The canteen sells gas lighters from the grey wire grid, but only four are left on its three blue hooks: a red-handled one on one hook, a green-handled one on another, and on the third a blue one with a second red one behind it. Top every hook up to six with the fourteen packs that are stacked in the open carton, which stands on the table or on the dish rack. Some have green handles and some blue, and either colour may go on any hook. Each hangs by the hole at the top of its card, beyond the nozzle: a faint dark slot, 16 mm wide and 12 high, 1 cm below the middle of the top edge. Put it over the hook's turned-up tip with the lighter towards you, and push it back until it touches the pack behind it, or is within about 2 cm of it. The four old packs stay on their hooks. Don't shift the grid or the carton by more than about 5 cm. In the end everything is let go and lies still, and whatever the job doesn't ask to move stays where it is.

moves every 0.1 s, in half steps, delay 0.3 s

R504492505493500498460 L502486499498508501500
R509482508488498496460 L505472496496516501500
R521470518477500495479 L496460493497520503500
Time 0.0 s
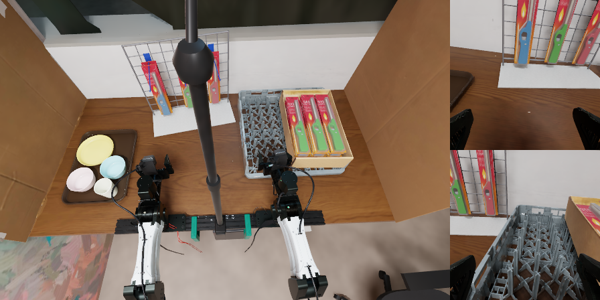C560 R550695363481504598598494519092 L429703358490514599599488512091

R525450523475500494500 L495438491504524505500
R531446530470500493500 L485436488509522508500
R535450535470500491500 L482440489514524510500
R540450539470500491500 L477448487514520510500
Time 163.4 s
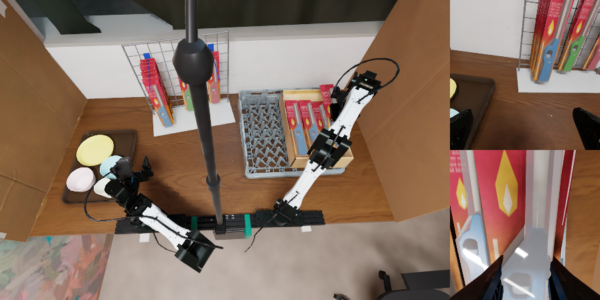C560 R624688395507597522600492500036 L411695352490514599599488512091

R410452509531488511490
R405454506532488513490
R402452503534488512490
R400454504534488512490
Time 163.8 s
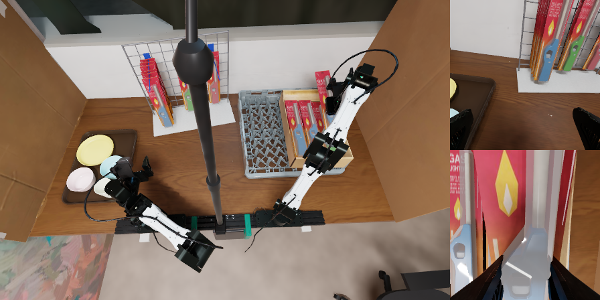C560 R614678399506593537600492505036 L411695352490514599599488512091

R405460500532490513490
R405466500532488513490
R405470498532488513490
R412472495527488512490
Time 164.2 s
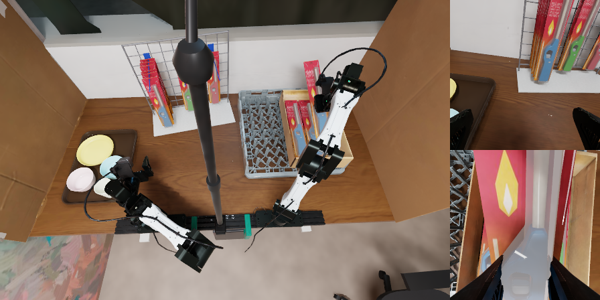C560 R600672402500585553599492512036 L411695352490514599599488512091

R410472494527486512490
R410474494529486511490
R417480490527486512490
R414480488527484512490
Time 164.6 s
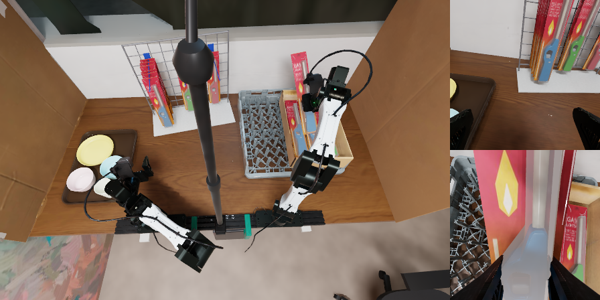C560 R586668405494575566598492519036 L411695352490514599599488512091

R412482489529484511490
R420486487525486511490
R418492483525484511490
R417494485527484510490
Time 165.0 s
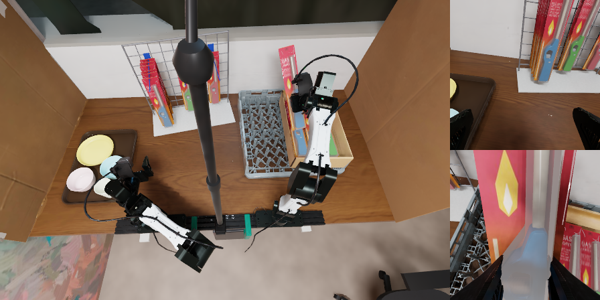C560 R573665407486563577596490526036 L411695352490514599599488512091

R425498483522484510490
R425508483523484511490
R423514483527482512490
R432518480520484510490
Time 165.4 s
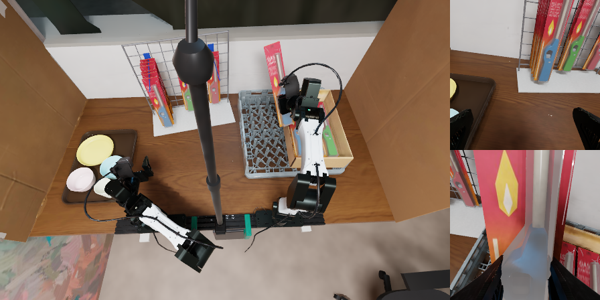C560 R559663408477549584593486534036 L411695352490514599599488512091

R432526480520486510490
R432526487528488510490
R450524483520492508490
R458542487509494508490
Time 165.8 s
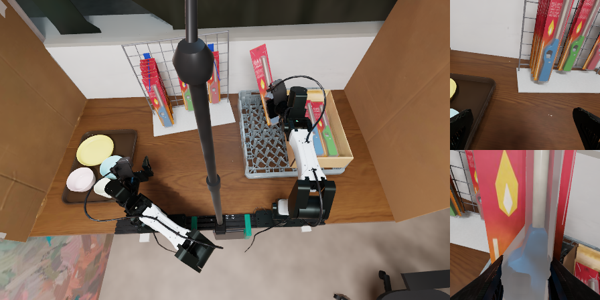C560 R547665409467535588590483540036 L411695352490514599599488512091

R456542494513496506490
R449550498513496506490
R442566498509498508490
R440564497511500509490
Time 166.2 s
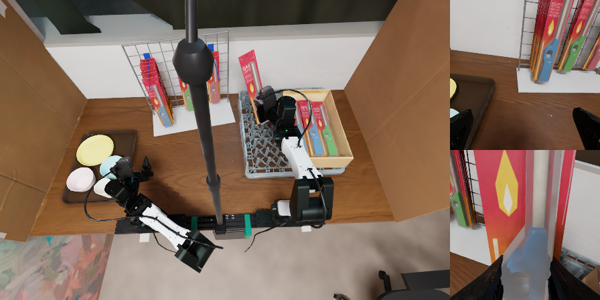C560 R536667409459520589587480545036 L411695352490514599599488512091

R454550494509502510490
R456550494508506510490
R452546495510510511490
R449546494508510510490
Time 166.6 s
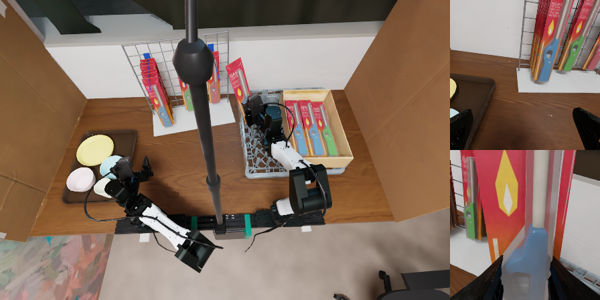C560 R523673409453507588585477548036 L411695352490514599599488512091

R451542497506514513490
R450528502510518518490
R446520503511520520490
R449530500504522520490
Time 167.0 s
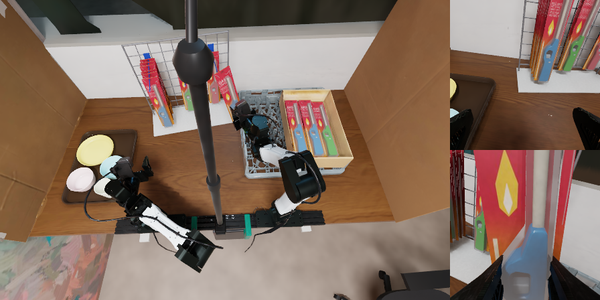C560 R511677409452496587585476546036 L411695352490514599599488512091

R452526501504526520490
R452518501506528523490
R476506504504524518490
R478508503499524517490
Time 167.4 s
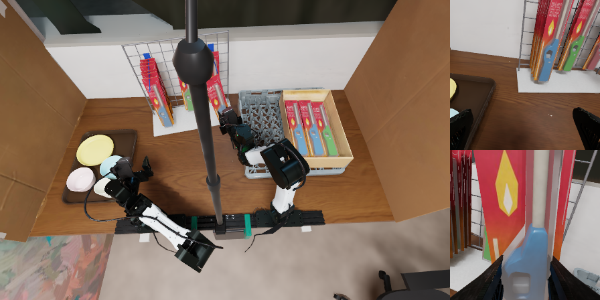C560 R497684408456488589589480541036 L411695352490514599599488512091

R470504499499524522490
R449510494498524526490
R466510494499520522490
R470510497496520518490
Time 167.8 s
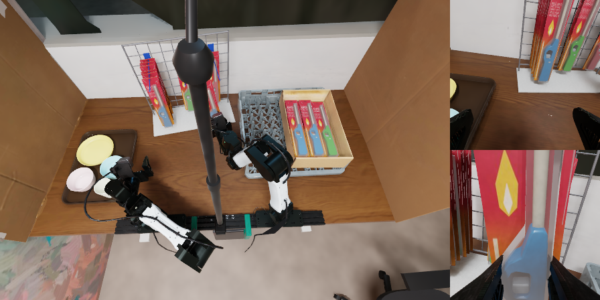C560 R488688407464485592593485533036 L411695352490514599599488512091

R471508501493520517490
R463510497493518517490
R467512496492514515490
R485508499496512512490
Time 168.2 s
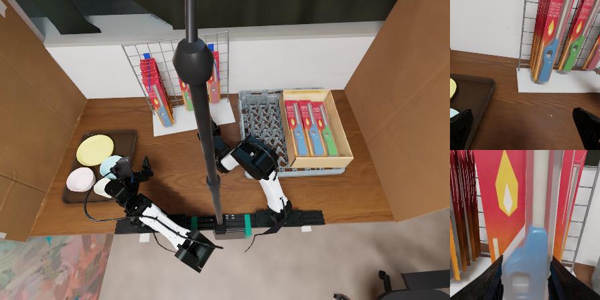C560 R478693405472484595596492527036 L411695352490514599599488512091

R491502503497510509490
R491498505499508509490
R489496504499506509490
R488498502498504507490
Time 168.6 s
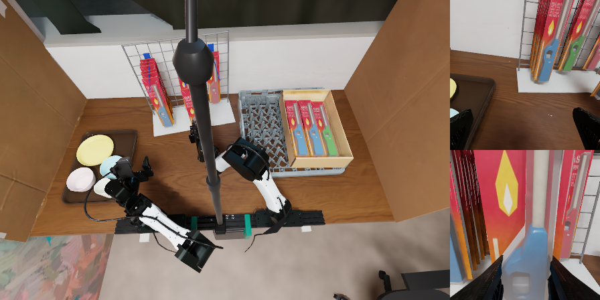C560 R470696404476487596597496523036 L411695352490514599599488512091

R490498501498502507490
R490496501498502507490
R490496501498502507490
R490494501500502506490
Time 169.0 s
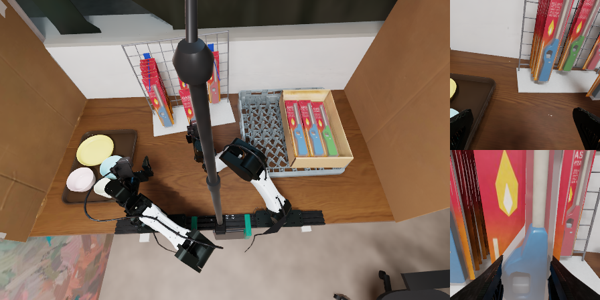C560 R467697405478488597598497522036 L411695352490514599599488512091

R496492501501502508490
R501492502500502506490
R505492503500502506490
R505490503502502506490
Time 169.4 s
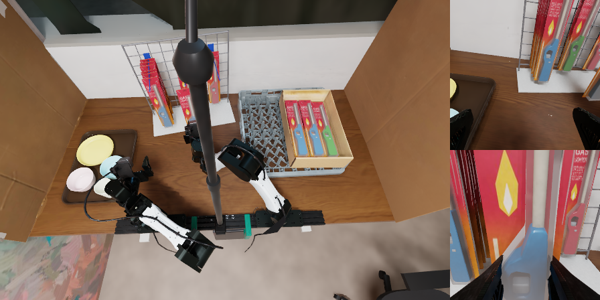C560 R465698404478489597598498522036 L411695352490514599599488512091

R505490503502502506490
R505490503502502506490
R505490503502502506490
R504492501
R503494501
R503496501
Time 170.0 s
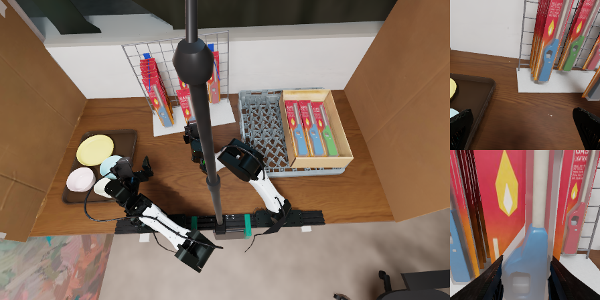C560 R465698405479489597598498521036 L411695352490514599599488512091

hold
hold
hold
R499498511
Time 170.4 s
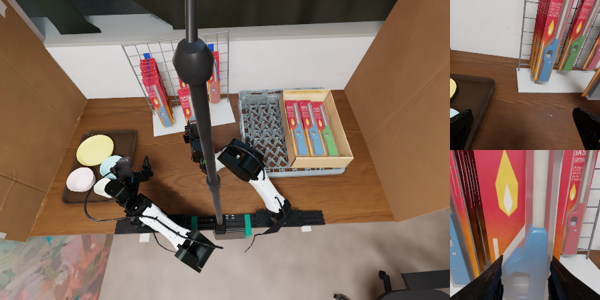C560 R465698405479488597598500521036 L411695352490514599599488512091

R496500518
R495502523
R496512520
R501514521
R499514522
R499512522
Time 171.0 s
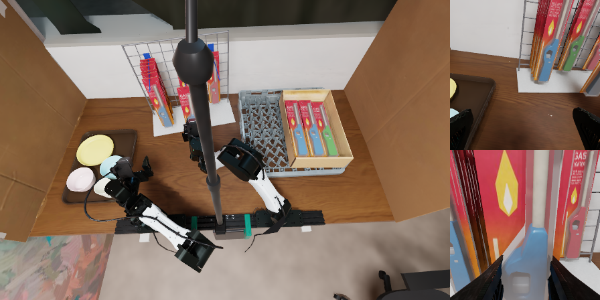C560 R464696406480487597598502521036 L411695352490514599599488512091

R499514522
R499514515
R497512509
R496510506496498495490
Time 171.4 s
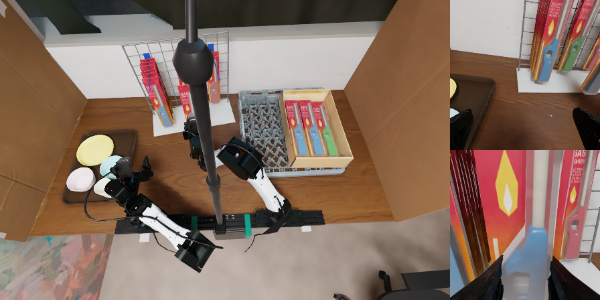C560 R464696409481487597598502519036 L411695352490514599599488512091

R495510504
R497506503
R497506503
R497504503
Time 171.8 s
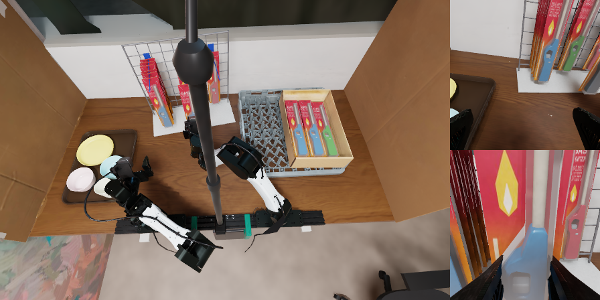C560 R464697410481488597598501519036 L411695352490514599599488512091

R499502503
R499504503
R501504502
hold
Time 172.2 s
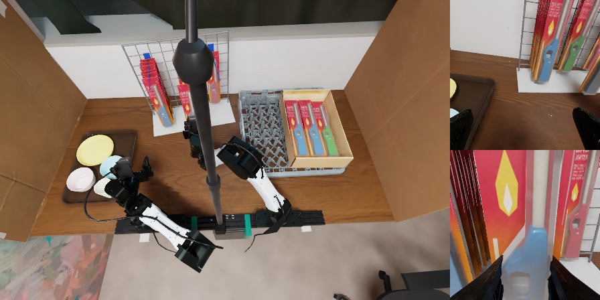C560 R464698410481489597598500520036 L411695352490514599599488512091

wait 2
R501504502
R502504506
R502504506
hold
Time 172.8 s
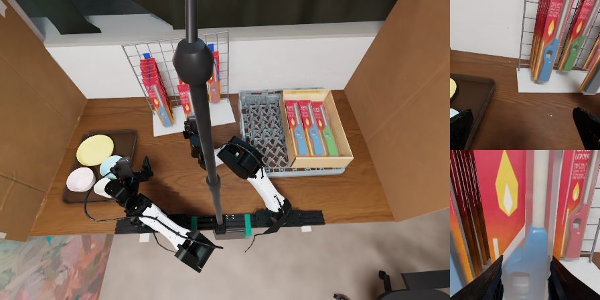C560 R464698410480489597598500520036 L411695352490514599599488512091

hold
R497496499
hold
hold
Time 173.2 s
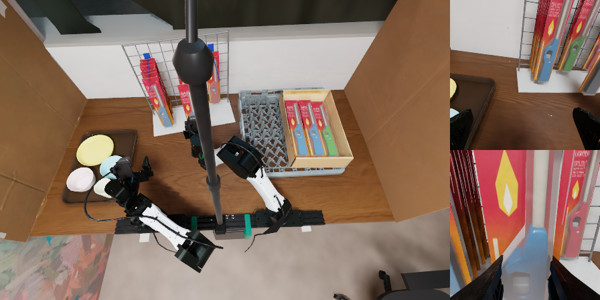C560 R464699411480489597598500520036 L411695352490514599599488512091

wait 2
R497498505
R495498510502498499490
R496500514
R497504516
R499504517
R497506516
R497506516
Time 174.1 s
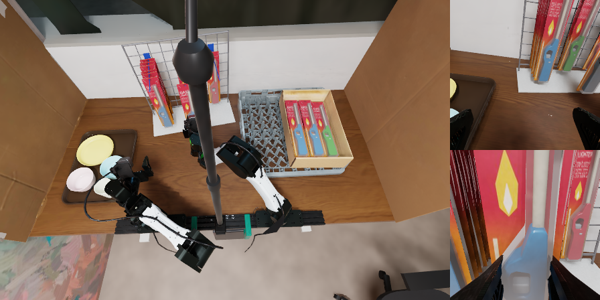C560 R463698413480489597598500521036 L411695352490514599599488512091

R497506518
R498504520
R497504522
R495502529501500502490
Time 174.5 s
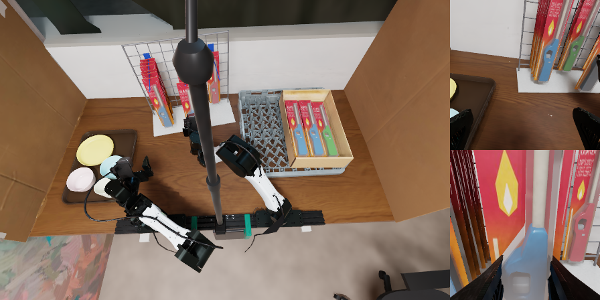C560 R462699415479488597598500521036 L411695352490514599599488512091

R493502536
R489500550
R487500561
R485498570
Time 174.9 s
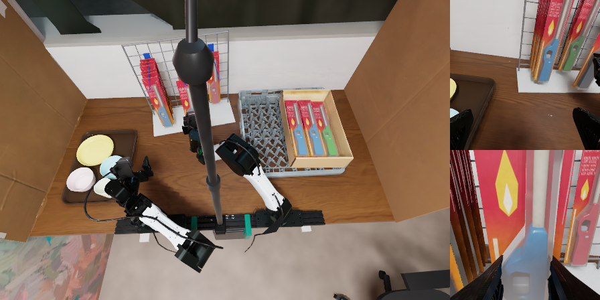C560 R461700419480488597598500521036 L411695352490514599599488512091

R487500570
R490502552
R491502543
R489502535
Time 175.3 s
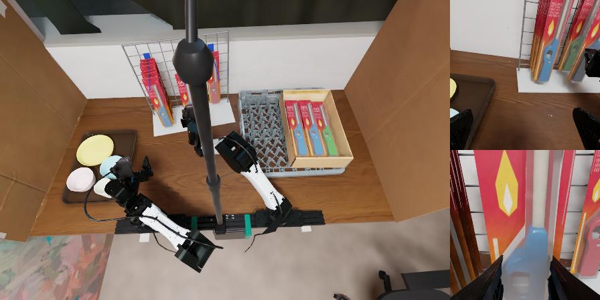C560 R459700430480489597598500520036 L411695352490514599599488512091

R490502535
R495502529
R498504526
R499504522
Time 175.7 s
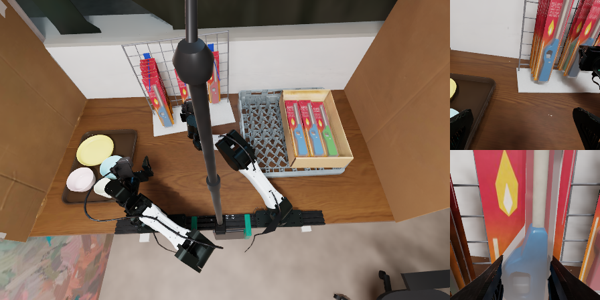C560 R457700437480489597598500520036 L411695352490514599599488512091

R500506519
R500506519499500498490
R501506515
R503498508
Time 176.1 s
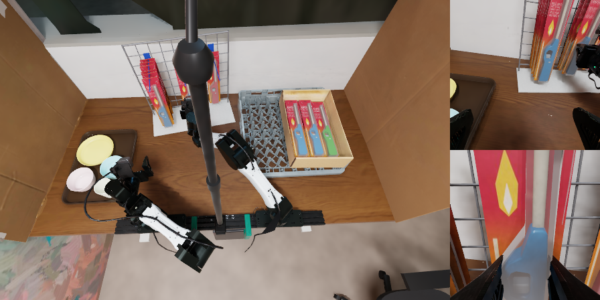C560 R457700442480488597598501521036 L411695352490514599599488512091

R503494503
R501494502
R503492501
R503490501
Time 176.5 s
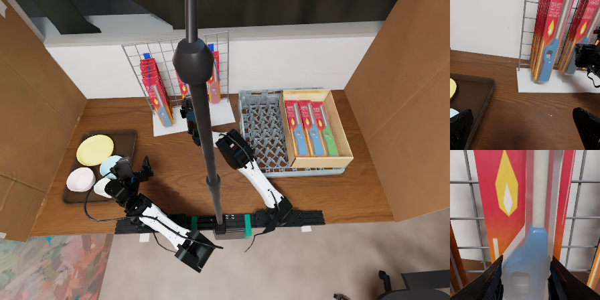C560 R456701443479489597598500521036 L411695352490514599599488512091

R503492501
R503490501
R503490501
R503490501
R503490501
R503492501
R500492500
R500492500
R500492500
R500494500
R500494500
R500494500
R500494500
R499496498
R500496500
R500496500
R500496500
R499496498
R500496500
hold
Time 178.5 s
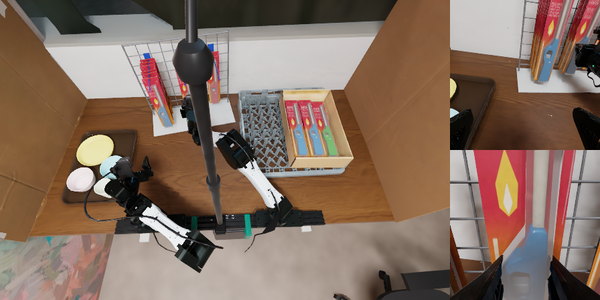C560 R457701444479489597598500521036 L411695352490514599599488512091

hold
hold
R500496500501500502515
R500496500501500502515
R500498500501500502513
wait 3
R503472463503502503500
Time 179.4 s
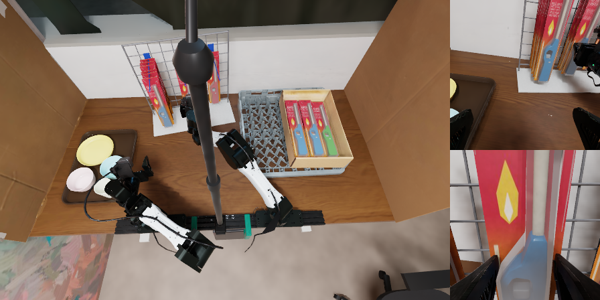C560 R456700444479489597598500521049 L411695352490514599599488512091

R505444427508502506500
R525456411500504506500
R530486408492504503500
R537520420485504501500
R560542451478508497500
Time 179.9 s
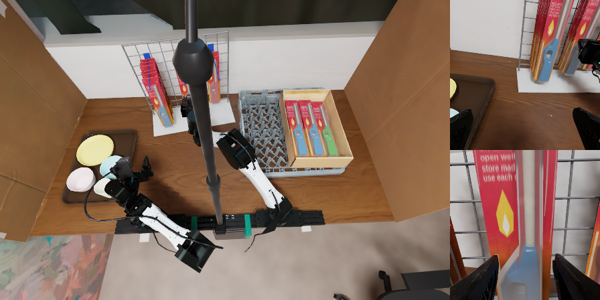C560 R458693439480484597598504521049 L411695352490514599599488512091

R577544470473510494500
R590534479471512495500
R575522486478510499500
R582520487476510497500
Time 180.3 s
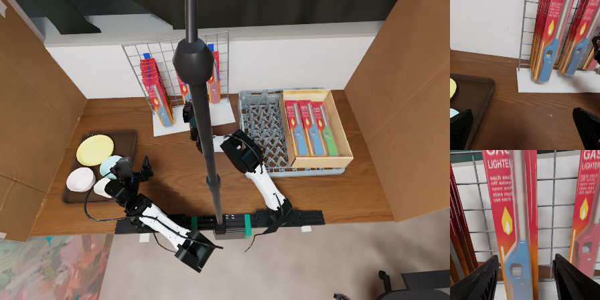C560 R464691427481489598598504520049 L411695352490514599599488512091

R584530481468506494500
R585530476468504492500
R587518477472504497500
R585520478471502495500
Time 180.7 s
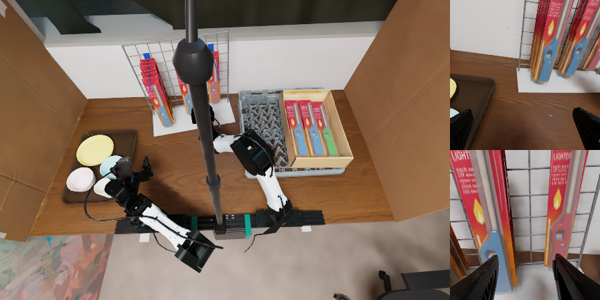C560 R476691425485503599599503515049 L411695352490514599599488512091

R587530477468502494500
R587532477468502494500
R585530476468502494500
R585532476468502494500
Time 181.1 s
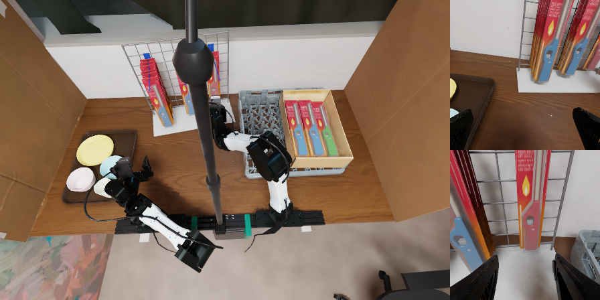C560 R491690422489519598599500511049 L411695352490514599599488512091

R554532480478500497500
R554534480479498494500
R563542475473498490500
R582542473468500487500
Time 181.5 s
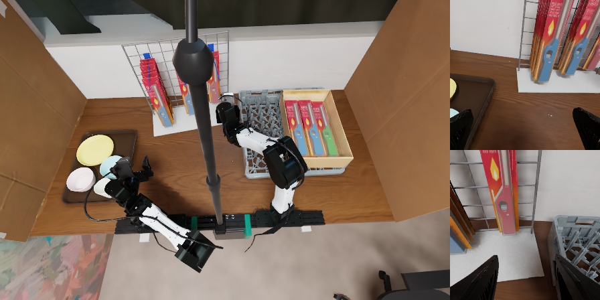C560 R506689420492533594600498509049 L411695352490514599599488512091

R559532480478498490500
R552516485483496493500
R556510486480496492500
R571496487480498492500
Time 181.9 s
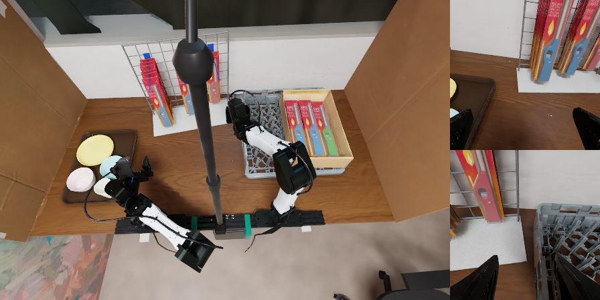C560 R517690418495543590600496508049 L411695352490514599599488512091

R549486496490498495500
R547482495491496497500
R557496487483496493500
R573502486479496492500
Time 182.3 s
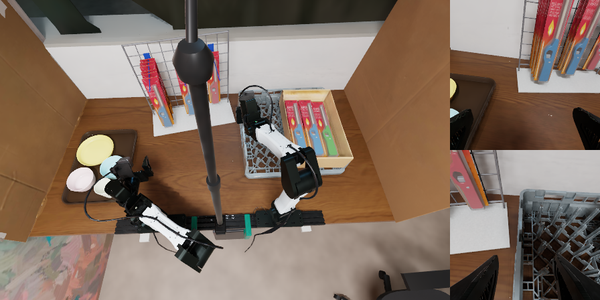C560 R528690415497553585600494507049 L411695352490514599599488512091

R551498494487496494500
R548496492487494494500
R557502487481494494500
R573500486479496492500
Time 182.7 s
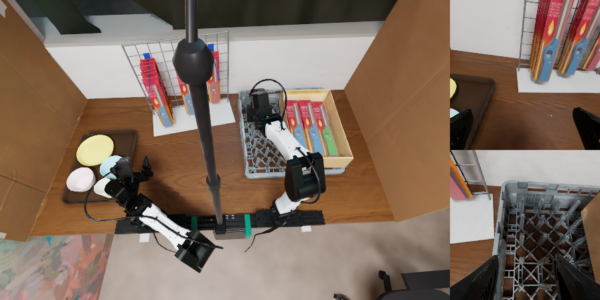C560 R540688413500560580600492506049 L411695352490514599599488512091

R553496493485496494500
R547508495482494496500
R555524494475494496500
R572536495468496494500
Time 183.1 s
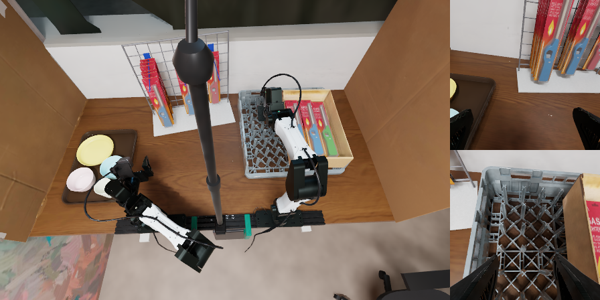C560 R551687411502568573599491505049 L411695352490514599599488512091

R551542502473494494500
R549540501473494496500
R558534496472494497500
R576530494470496497500
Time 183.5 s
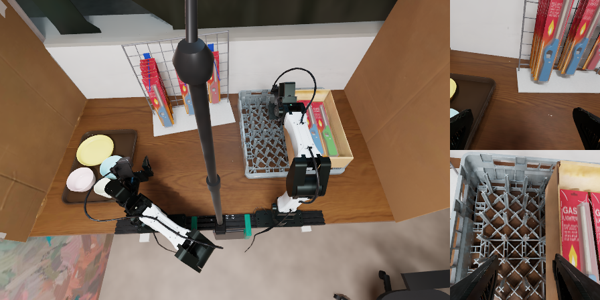C560 R562687409504576565599490505049 L411695352490514599599488512091

R559528499476496497500
R557532500474494498500
R564536496470494499500
R578540495466496499500
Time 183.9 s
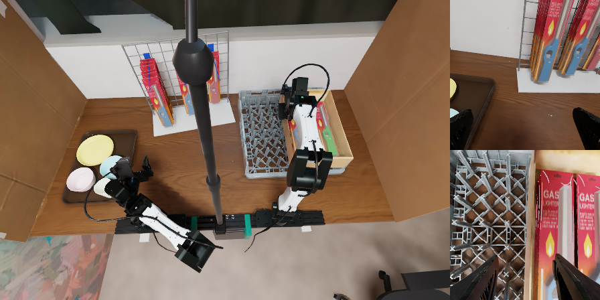C560 R574688407506583555599489505049 L411695352490514599599488512091

R560540497472496499500
R559540499472496499500
R559538495468498500500
R566540497468500500500
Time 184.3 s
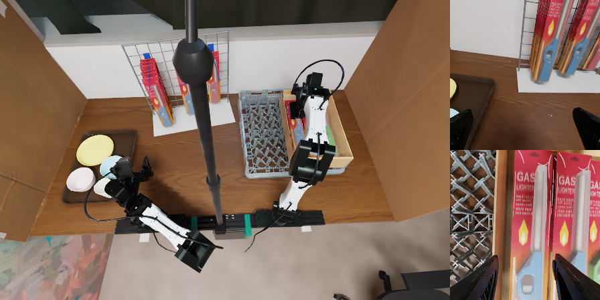C560 R586690405507590543599489505049 L411695352490514599599488512091

R559542499472500499500
R548540499475498500500
R539538498475500502500
R535538499477500501500
